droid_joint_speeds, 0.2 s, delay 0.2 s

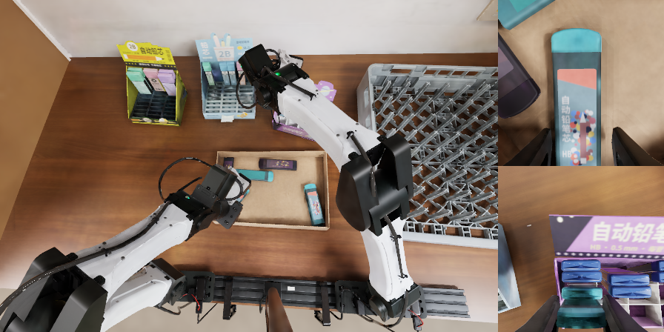R joints 34 130 116 -51 29 46, 489 -17 139, 58 -18 -80, -31 -95 -1, 30. L joints -31 75 28 -23 1 4, 211 123 25, 29 -19 -94, -56 -83 -1, 37. Camera 40 10 750, 37 9 -93, 5 -100 -7

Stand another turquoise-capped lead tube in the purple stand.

[0.00, -0.01, -0.03, 0.01, 0.00, 0.01, 0.79, 0.00, 0.00, 0.00, 0.00, 0.00, 0.00, 0.60]
